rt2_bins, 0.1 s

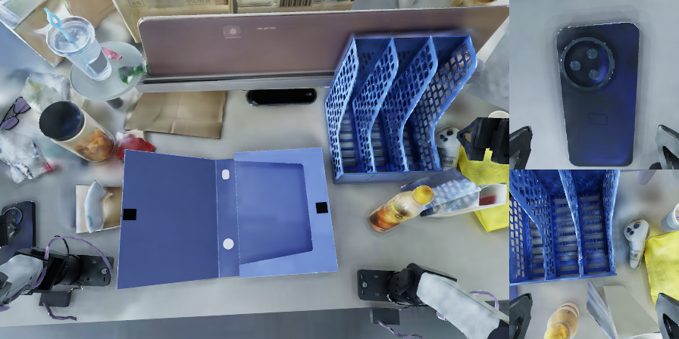R 277 -448 311, 48 -1 -88, -1 -100 1, 90. L 76 574 75, 17 7 -98, 23 -97 -3, 90. Camera 65 -41 778, 27 1 -96, 5 -100 1

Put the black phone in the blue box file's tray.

0 128 128 128 128 128 128 0 128 128 128 128 128 128 0
